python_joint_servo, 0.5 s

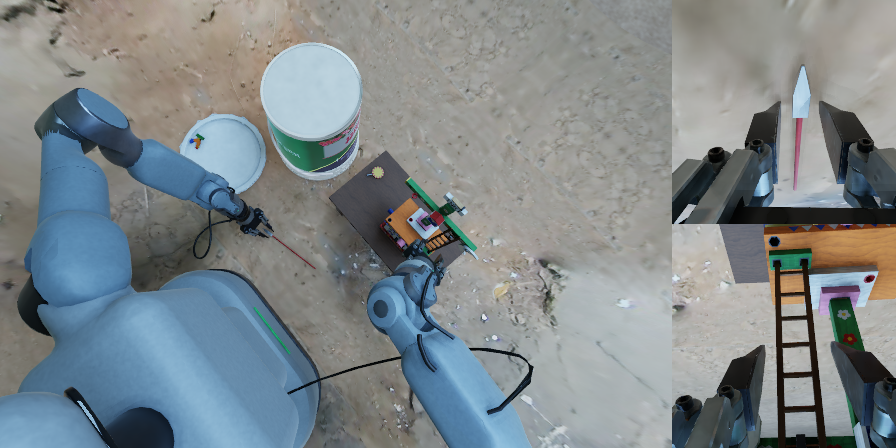R joints 39 52 -89 121 -40 -6 -66, 483 -97 400, 57 1 -82, -3 100 -1, 44. L joints 34 -27 74 -83 156 7 -7, 186 258 11, 11 -49 -87, 98 22 0, 25. Camera 274 3 1205, 9 11 -99, 77 -64 0
right.servo_j([0.678, 0.914, -1.562, 2.112, -0.707, -0.103, -1.154])
right.gripper.move(0.044)
left.servo_j([0.595, -0.467, 1.291, -1.452, 2.716, 0.128, -0.128])
left.gripper.move(0.025)

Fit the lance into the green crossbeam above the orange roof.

right.gripper.move(0.045)
left.servo_j([0.597, -0.478, 1.297, -1.445, 2.719, 0.122, -0.116])
left.gripper.move(0.000)
